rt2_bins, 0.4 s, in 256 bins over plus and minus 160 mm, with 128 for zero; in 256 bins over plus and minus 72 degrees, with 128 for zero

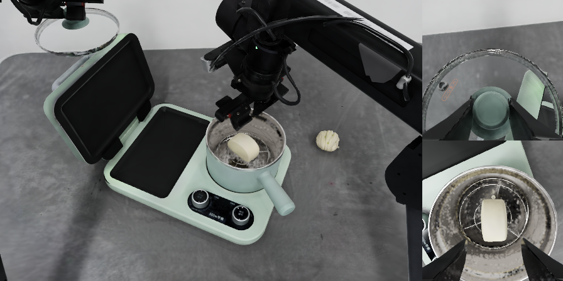R 360 -63 189, 11 9 -99, 65 -76 0, 50. L 513 251 315, 65 -7 -75, -10 -99 0, 30. Camera -40 17 629, 62 -2 -78, -3 -100 0

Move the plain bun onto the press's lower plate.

0 130 128 92 124 134 133 115 128 128 128 128 128 128 205
